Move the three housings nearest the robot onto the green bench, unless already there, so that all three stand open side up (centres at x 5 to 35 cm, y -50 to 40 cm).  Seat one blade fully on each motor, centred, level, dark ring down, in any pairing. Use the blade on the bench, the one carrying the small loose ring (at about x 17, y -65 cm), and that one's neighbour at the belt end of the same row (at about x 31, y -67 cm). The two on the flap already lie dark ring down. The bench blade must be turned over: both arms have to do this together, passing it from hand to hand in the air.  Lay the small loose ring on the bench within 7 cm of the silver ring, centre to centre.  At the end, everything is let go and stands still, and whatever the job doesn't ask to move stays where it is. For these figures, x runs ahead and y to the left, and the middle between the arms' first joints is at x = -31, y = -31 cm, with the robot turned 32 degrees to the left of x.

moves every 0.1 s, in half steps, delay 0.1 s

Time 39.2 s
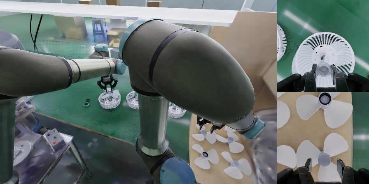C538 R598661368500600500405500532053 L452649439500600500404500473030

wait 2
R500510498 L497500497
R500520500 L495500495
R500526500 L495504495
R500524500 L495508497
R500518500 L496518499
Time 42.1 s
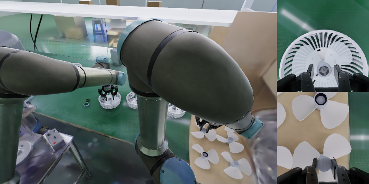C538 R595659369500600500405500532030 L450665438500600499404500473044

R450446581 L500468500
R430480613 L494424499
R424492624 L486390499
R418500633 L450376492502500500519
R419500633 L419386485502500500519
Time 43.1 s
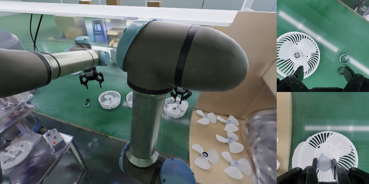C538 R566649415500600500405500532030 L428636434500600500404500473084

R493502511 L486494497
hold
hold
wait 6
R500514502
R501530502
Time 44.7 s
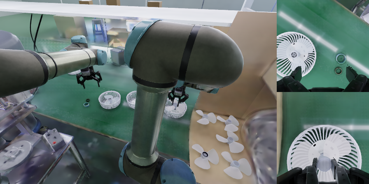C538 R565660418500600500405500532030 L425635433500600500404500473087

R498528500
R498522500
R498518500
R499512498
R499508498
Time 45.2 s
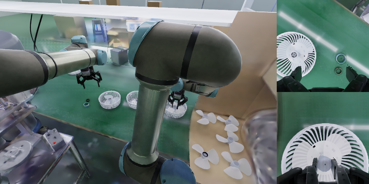C538 R565665418500600500405500532030 L425635433500600500404500473087

R499504498
hold
hold
hold
R498500500500500500514
R498500500500500500514
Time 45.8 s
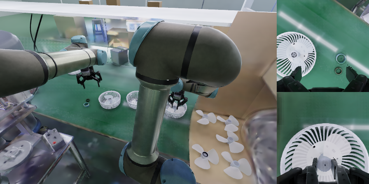C538 R565666418500600500405500532030 L425635433500600500404500473087

R498500500500500500514
R498498500500500500508
R500480500
R500462500
R510436494
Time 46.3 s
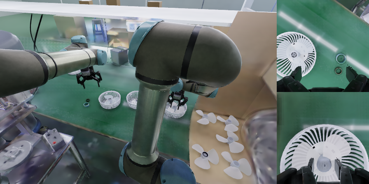C538 R565664418500600500405500532044 L425635433500600500404500473087

R518426486
R552446461
R580474441
R618498427
R634500429
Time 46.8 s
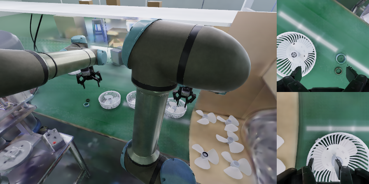C538 R575654410500600500405500532044 L425635433500600500404500473087

R649502444500500500506
R650502457500500500506
R630510481500500500508
R606522488
R558534499
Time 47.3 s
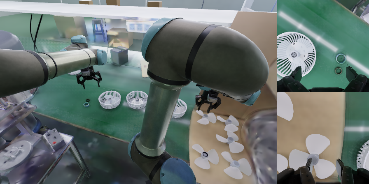C538 R606655400500600500405500532051 L425635433500600500404500473087

R531542499
R506530501
R504514499
hold
hold
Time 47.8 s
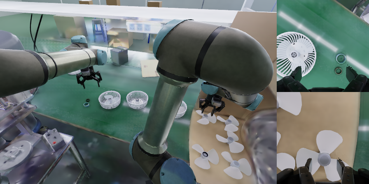C538 R612661399500600500405500532052 L425635433500600500404500473087

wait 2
R498510500
R499520498
R499526498
R499524498
R498516500
R500512500
R500506500500500500460
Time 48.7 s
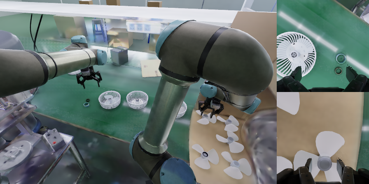C538 R612665399500600500405500532052 L425635433500600500404500473087

R500502500500500500460
R500500500500500500460
R500500500500500500466
R500500500500500500471
R500500500500500500471
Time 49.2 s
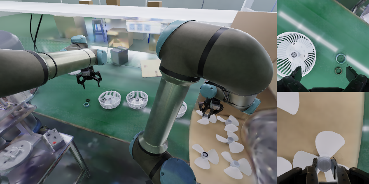C538 R612666399500600500405500532030 L425635433500600500404500473087

R492484500500500500471
R484468498
R475432500
R470410503
R438418520
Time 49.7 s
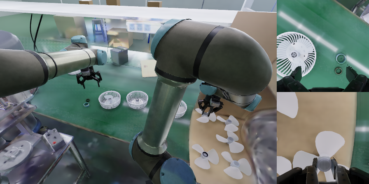C538 R609659399500600499405500532030 L425635433500600500404500473087

R408446534
R374480546
R361492550
R352500554
R353498556
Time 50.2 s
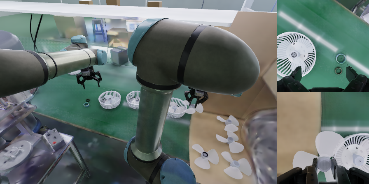C538 R585650407500600500405500532030 L425635433500600500404500473087

R354498554
R352500554
R352500554
R352502554
R354500554
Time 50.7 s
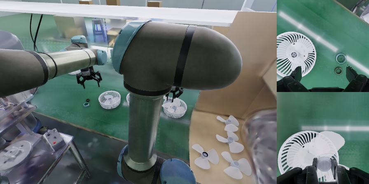C538 R552649420500600500405500532030 L425635433500600500404500473087

R354502554
R353500556
R353502556
R361502552
R368502547
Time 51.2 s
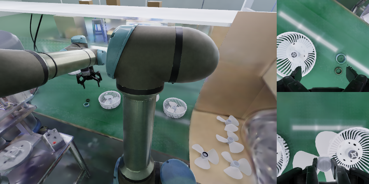C538 R519649433500600500405500532030 L425635433500600500404500473087

R402500534
R431500525
R471502510
R487502503
hold
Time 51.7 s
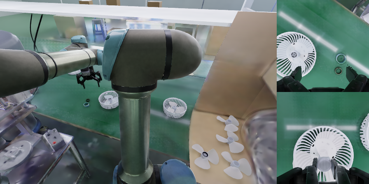C538 R501649439500600500405500532030 L425635433500600500404500473087

hold
R500516498
R499532496
R499550496
R499556496
R499552498
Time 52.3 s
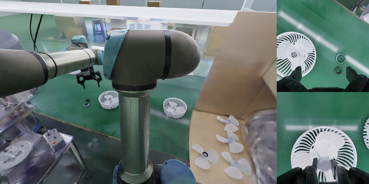C538 R501655438500600500405500532030 L425635433500600500404500473087

R500544500
R500534500
R500528500
R500522500
R500518500
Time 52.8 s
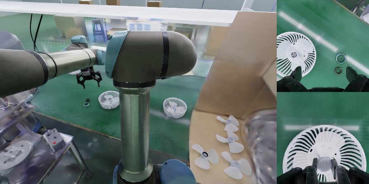C538 R501664438500600500405500532030 L425635433500600500404500473087

R500512500
R500508500
hold
hold
hold
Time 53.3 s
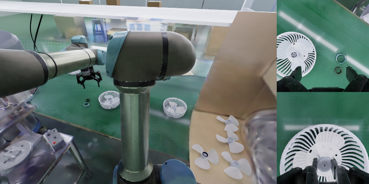C538 R501666438500600500405500532030 L425635433500600500404500473087

hold
R500500500500500500514
R500500500500500500514
R500500500500500500514
R500500500500500500508
R500482500
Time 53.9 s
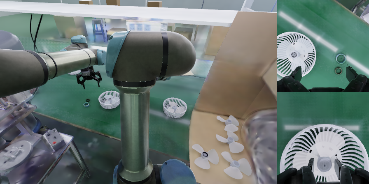C538 R501666438500600500405500532044 L425635433500600500404500473087

R500464500
R499416496500500500507
R496382493502500500507
R491360475502500500533
R486366462502500500527
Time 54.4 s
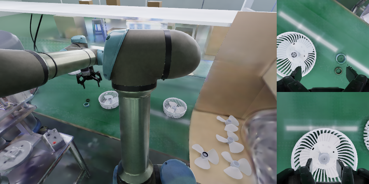C538 R501651437500600499405500532052 L425635433500600500404500473087

R486398464500500500536
R489428475500500500522
R494468490500500500510
R497484495
hold
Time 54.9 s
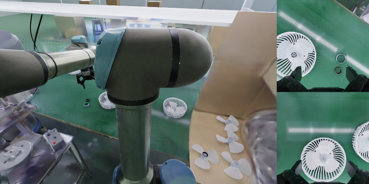C538 R499634431500600499405500532088 L425635433500600500404500473087

hold
hold
hold
hold
hold
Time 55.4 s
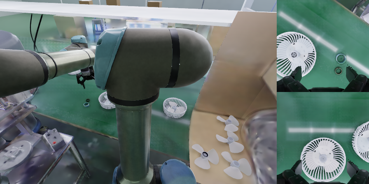C538 R498633431500600500405500532088 L425635433500600500404500473087

hold
hold
hold
hold
hold
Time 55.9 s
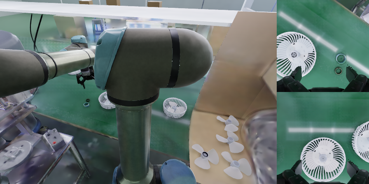C538 R498633431500600500405500532088 L425635433500600500404500473087

hold
hold
hold
hold
hold
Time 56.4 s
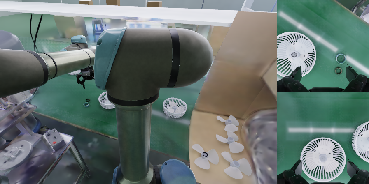C538 R498633431500600500405500532088 L425635433500600500404500473087

done
